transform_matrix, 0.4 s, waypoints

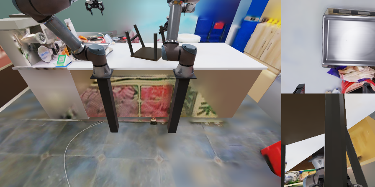R 453 -188 241, -69 60 -41, -71 -65 26, 33. L 372 413 411, 44 1 -90, -1 100 0, 88. Camera -962 -5 534, 79 2 -61, 2 -100 -1
right matrix: 0.110 -0.714 -0.691 0.453 -0.472 -0.650 0.596 -0.188 -0.875 0.261 -0.408 0.241; gripper: 0.033
left matrix: -0.897 -0.011 0.442 0.372 -0.010 1.000 0.005 0.413 -0.442 0.000 -0.897 0.411; gripper: 0.088

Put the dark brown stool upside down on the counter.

right matrix: 0.102 -0.712 -0.694 0.454 -0.421 -0.663 0.619 -0.202 -0.902 0.229 -0.367 0.218; gripper: 0.000
